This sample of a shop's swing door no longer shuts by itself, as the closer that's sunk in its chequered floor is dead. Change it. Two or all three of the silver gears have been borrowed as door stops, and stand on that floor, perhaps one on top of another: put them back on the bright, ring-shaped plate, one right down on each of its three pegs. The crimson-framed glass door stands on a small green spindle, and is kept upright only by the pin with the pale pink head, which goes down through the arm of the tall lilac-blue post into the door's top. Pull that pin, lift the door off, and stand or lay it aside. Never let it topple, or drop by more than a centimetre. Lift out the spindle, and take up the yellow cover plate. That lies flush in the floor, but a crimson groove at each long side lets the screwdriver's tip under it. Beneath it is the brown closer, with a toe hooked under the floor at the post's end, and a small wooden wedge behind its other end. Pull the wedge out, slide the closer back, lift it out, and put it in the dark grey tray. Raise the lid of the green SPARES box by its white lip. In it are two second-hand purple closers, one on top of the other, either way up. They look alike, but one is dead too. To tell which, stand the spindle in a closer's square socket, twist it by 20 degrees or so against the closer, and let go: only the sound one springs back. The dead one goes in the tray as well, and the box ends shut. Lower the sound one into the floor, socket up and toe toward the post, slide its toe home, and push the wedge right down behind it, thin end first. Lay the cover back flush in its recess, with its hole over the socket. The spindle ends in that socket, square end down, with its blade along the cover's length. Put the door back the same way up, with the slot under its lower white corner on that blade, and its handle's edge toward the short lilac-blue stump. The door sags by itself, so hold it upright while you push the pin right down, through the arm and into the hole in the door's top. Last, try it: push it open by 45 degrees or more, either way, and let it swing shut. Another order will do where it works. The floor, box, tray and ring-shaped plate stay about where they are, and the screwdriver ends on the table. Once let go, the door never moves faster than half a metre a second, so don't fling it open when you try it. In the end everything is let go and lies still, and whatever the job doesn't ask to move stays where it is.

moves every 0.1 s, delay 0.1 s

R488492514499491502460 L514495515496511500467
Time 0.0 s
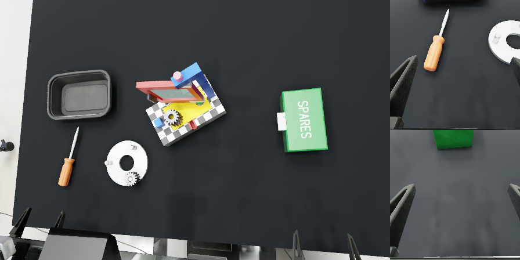C576 R533649212502545589600501497094 L368645217502544590600503496094

R476483529498483504460 L528491530491522501466
R465480542495477505464 L539492545485530501480
R460479549494476504483 L544496553482534501500
R459480552496480502494 L546497558484537500500
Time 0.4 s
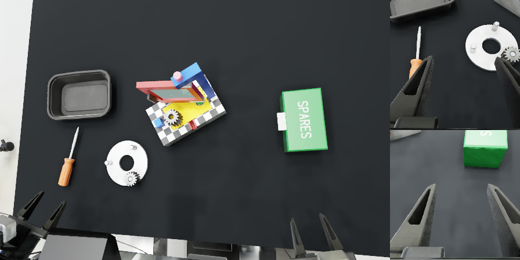C576 R522640226475546586597507524045 L383638230535552578590502457061

R455479552497481502500 L540497563487535499500
R446478550500479502500 L542499564490535495500
R453478554502486500500 L543499564493534493500
R453480551503488500500 L543501561495533491500
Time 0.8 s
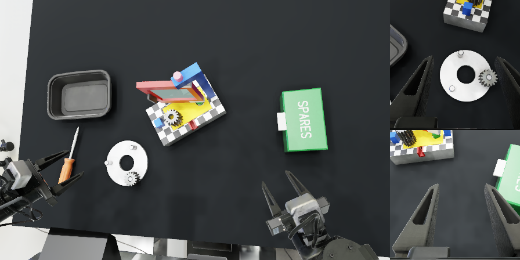C576 R507631244457544579589509544045 L398633251566555551564496423061

R454479552505490500500 L543501559497533489500
R455480550506492500500 L542502558499529488500
R455481549506492500500 L542503558501526487500
R459483544505493500500 L539503552504521488500
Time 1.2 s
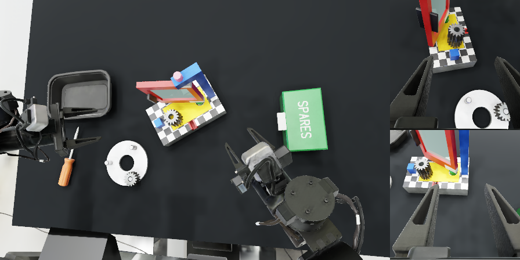C576 R490622263447538576583506556045 L415629272589542517523491403061

R463485540505495500500 L536504547505516488500
R468489533505496500500 L533507536506512490500
R472491528504496500500 L530509527505508492500
R478498520502497499500 L524510513502505495500
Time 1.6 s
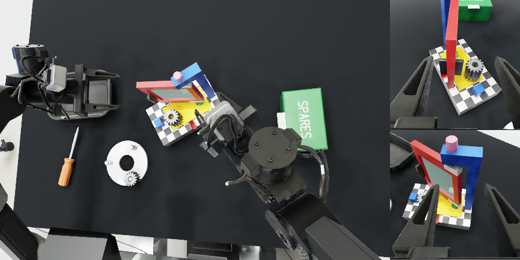C576 R477615278442532575579502561045 L428628289596527501501499400061

R482503514 L519509504
R486506508 L515506499
R489506505 L513503498
R494503503 L507502498
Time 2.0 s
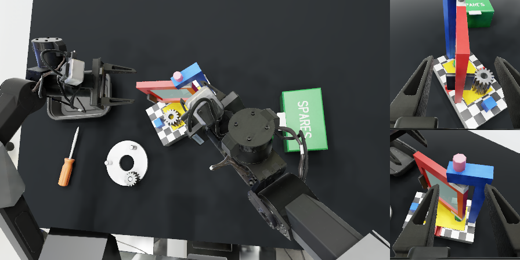C576 R470616283440532573578501563045 L436631291597524498498500400061

R498500502 L503500498
R500498502
R500498502
R500499502
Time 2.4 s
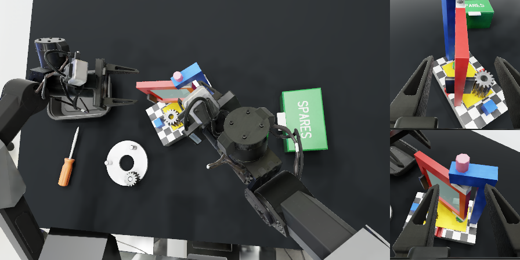C576 R470616283440532573577501563045 L436631291597524498498500400061

hold
hold
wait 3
R493501510 L510502501
R486501520 L520504503
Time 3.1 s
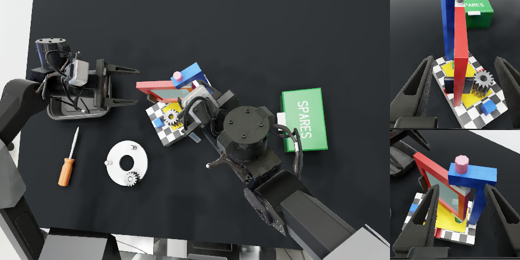C576 R469615284440531574578501563045 L437631291597524498498500400061

R483507521 L524505501
R485511517 L523508500
R489510512 L518507500
R492507509 L513506499
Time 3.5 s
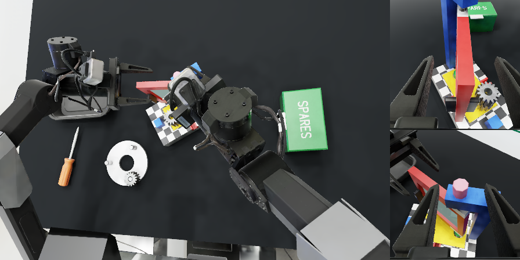C576 R464616291440530574578501563045 L445632291597524498498500400061

R496504505 L507504500
R499503502 L503502500
L501502501
L500502501
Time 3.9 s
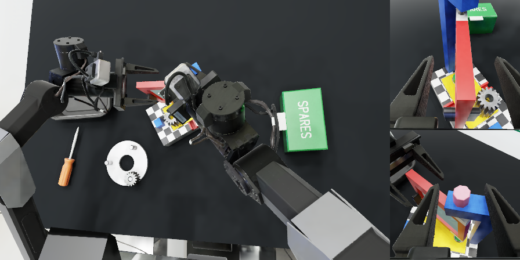C576 R462617293440531574578501563045 L447633291597524498497501400061

L500503501
L500502501
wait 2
R501500500500500500460 L500500500500500500460
R501500500500500500460 L500501500500500500460
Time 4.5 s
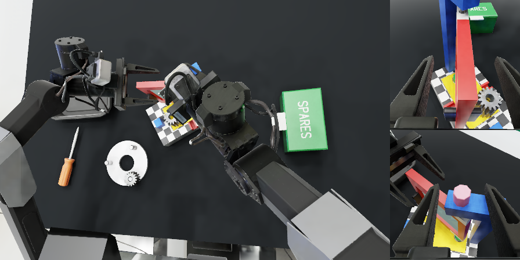C576 R462618293440531574578501563037 L447633291597524498498500400054

R501500500500501500470 L500501500500500500460
R501500500500501500484 L500500500500500500473
R500500500500500500485 L500500500500500500487
R500500500500500500485 L500501500500500500487
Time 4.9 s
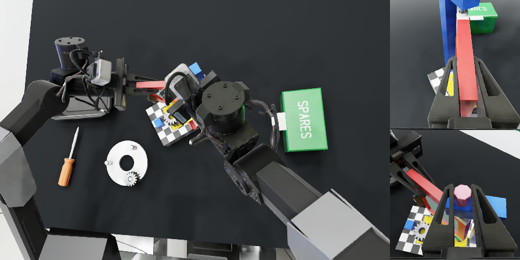C576 R462618293440531574578501563016 L448633291597524498497500400014

L500500500500500500487
R500494500
R500488500
R500485500
R500482500
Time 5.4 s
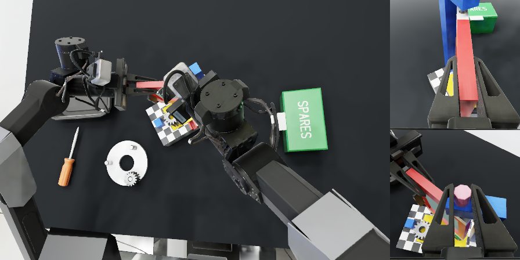C576 R462617293440533573578501563016 L448633291597524498497500400014

R500480500
R500479500503500502490
R500484500502500502490
R500489500
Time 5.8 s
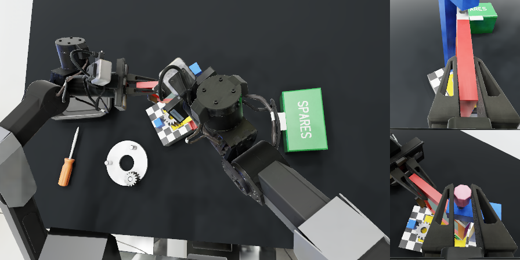C576 R462614293441534573578500563016 L448633291597524497497500400014

R500492500
R500493500
R500493500
R500493500
R500494500
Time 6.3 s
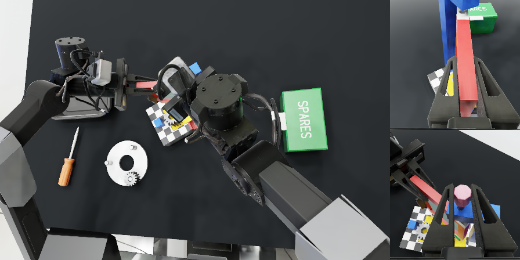C576 R462613293440533573578501563016 L448633291597524497497500400014

R500496500
R500498500
R500498500
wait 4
R500497500
R500495500
R500496500
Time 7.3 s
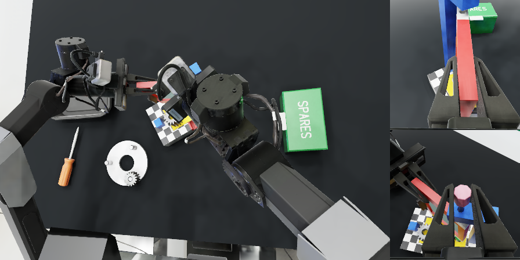C576 R462611293440532573578501563016 L448633291597524497497500400014

hold
hold
hold
R500501500500500500525
R500501500500500500525
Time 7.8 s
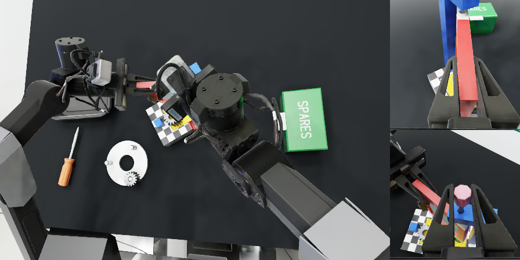C576 R462610293440532573578501563018 L448633291597524497497500400014

R500502500500500500519
R499505499
R499505499
R499504500
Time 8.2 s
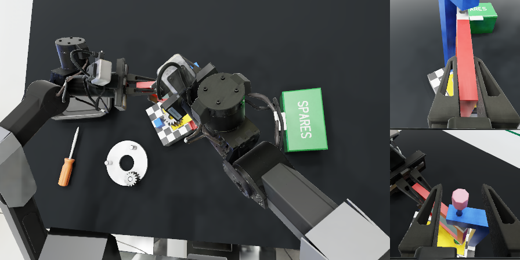C576 R463609293440530574578501563039 L448633291597524497497500400014

R499504500
R507499491 L500493500
R514494482 L500485500
R525493473499501499500 L499487504495495499490
R532493468499501499500 L499492506491490498490
R536506466496502499500 L498494505491489498490
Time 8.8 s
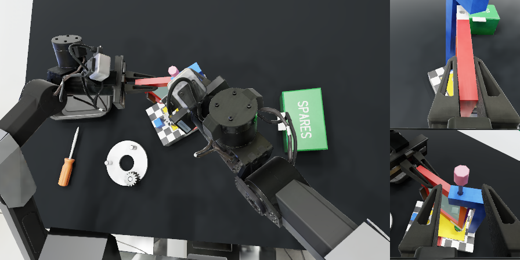C576 R468609286440533573578500563039 L447632293597525502504492400014

R538517467495503498500 L498492505491489498490
R540523468494504497500 L497480502496490499490
R540524468494504497500 L498469499501491499490
R540522468495505497500 L482475508505482500490
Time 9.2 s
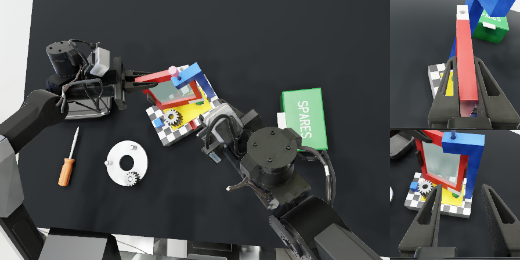C576 R482617272444541572580502560039 L447632295595527514520480404014

R539522468495506497500 L467485517507473501490
R539522467496506497500 L455500516507470503490
R539523467496506497500 L450508514508472504490
R539523468496508497500 L452508513508474504490
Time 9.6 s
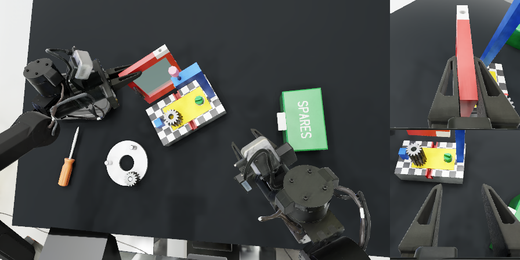C576 R496627259451549572583503555039 L434632302582529550555487417014

R539523469496509496500 L455507513508475503490
R533520472497508496500 L461505511508478502490
R529517475498508496500 L465505510507480502490
R521513482498506498500 L477508507506487501490
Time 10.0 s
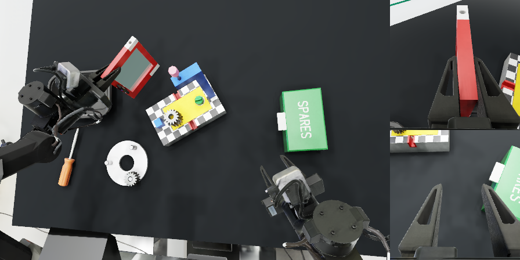C576 R509636248461556573589501546039 L417638308557528577581497441014

R515509487499505498500 L488512504504493500490
R509504494500503499500 L496517502502497499490
R503501498 L500516501
L500510501
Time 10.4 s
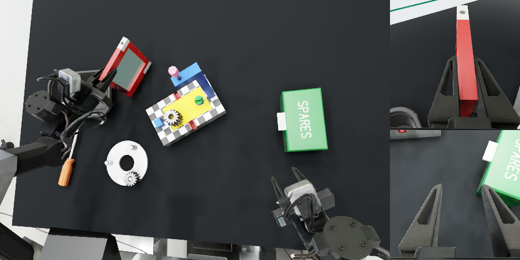C576 R514640243466558574591500542039 L412645309549526583586500449014

L500505501
L500503501
L499501501
hold
